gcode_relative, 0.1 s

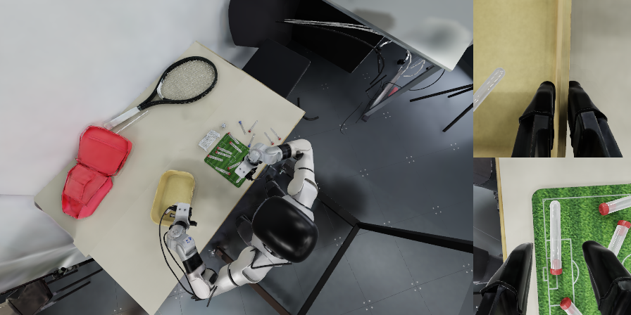R 212 -99 58, 2 50 -87, 100 -7 -1, 41. L 312 186 50, 33 -43 -84, -87 -49 -9, 5. Camera 162 23 880, 15 -19 -97, -79 -61 0

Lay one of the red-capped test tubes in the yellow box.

T1 G91 G1 X0.0 Y0.0 Z0.0 A0.0 B0.0 C0.0 S39.6
T2 G91 G1 X-14.5 Y1.6 Z0.6 A0.0 B-0.1 C-3.5 S0.0
